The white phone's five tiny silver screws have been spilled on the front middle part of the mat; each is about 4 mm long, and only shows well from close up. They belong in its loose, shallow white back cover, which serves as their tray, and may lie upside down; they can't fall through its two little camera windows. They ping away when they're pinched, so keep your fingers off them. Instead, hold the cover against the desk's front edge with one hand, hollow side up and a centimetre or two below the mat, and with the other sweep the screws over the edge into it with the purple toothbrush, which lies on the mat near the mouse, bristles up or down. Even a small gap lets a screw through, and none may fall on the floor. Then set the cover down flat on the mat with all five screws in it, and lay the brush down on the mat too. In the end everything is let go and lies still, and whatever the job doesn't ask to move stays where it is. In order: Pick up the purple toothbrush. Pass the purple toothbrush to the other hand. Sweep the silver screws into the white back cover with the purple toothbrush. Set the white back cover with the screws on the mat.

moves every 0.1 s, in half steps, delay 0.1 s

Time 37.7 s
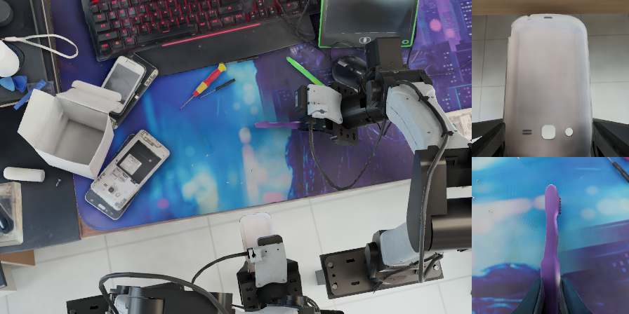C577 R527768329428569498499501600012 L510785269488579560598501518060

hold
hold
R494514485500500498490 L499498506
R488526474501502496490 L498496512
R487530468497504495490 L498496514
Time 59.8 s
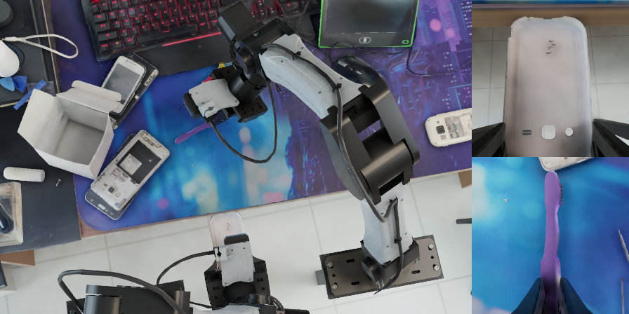C577 R487772332453583470448501585012 L496785269488579560598501518060

R511524506503500494490
R513526496501500494490
R514526488499498492490
R512518490501498494490
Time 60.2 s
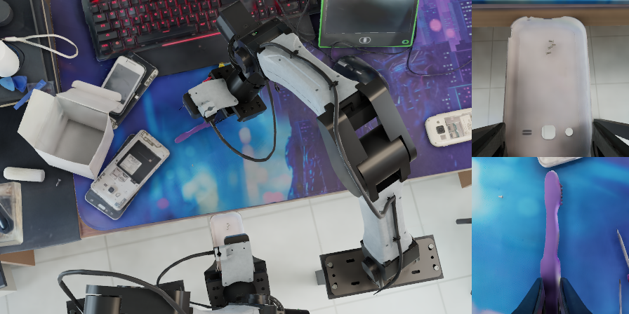C577 R487773332453583470447501585012 L496785269488579560598501518060

R510512491503498494490
R508510489503498494490
R506506489505498497490
R505506495505500497490
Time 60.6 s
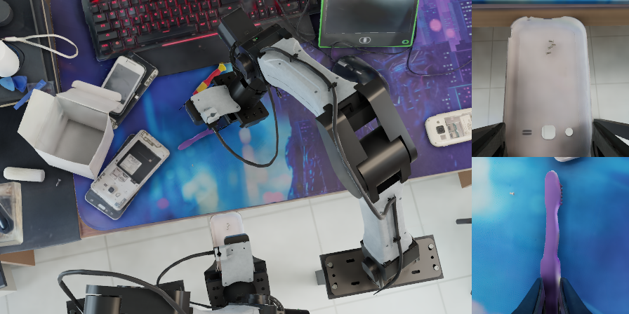C577 R488775329454583468446503584012 L496785269488579560598501518060

R504504501505500495490
R503504505503500494490
R503504505503500494490
R503502507503500494490
R503504507505500495490
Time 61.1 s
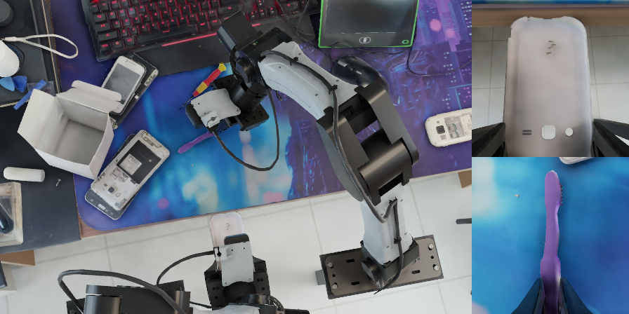C577 R489775329454583468445502584012 L496785269488579560598501518060

R501502508
R501500506
R501500504
R499498506
